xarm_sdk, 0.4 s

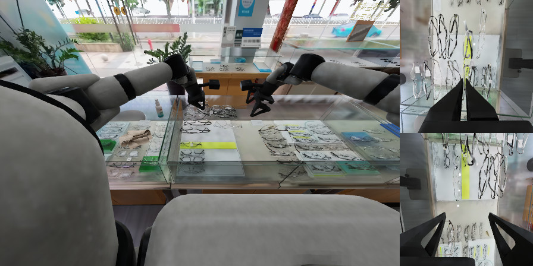R 555 -170 105, 11 34 -93, 99 -1 11, 89. L 572 50 95, 10 -39 -92, -100 -4 -9, 5. Base. Camera 62 61 439, 70 0 -71, 0 -100 0
right.set_servo_cartesian([555.5, -170.2, 104.7, 173.1, -19.8, 91.7])
right.set_gripper_position(837)
left.set_servo_cartesian([572.1, 50.2, 95.3, -174.7, -23.2, -89.6])
left.set_gripper_position(46)
base.move(0.0, 0.0, 0.0)

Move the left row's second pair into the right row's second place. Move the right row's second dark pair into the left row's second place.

right.set_servo_cartesian([555.4, -209.1, 107.1, 173.2, -19.7, 91.5])
right.set_gripper_position(848)
left.set_servo_cartesian([574.6, 3.9, 95.0, -174.7, -23.2, -89.5])
left.set_gripper_position(0)
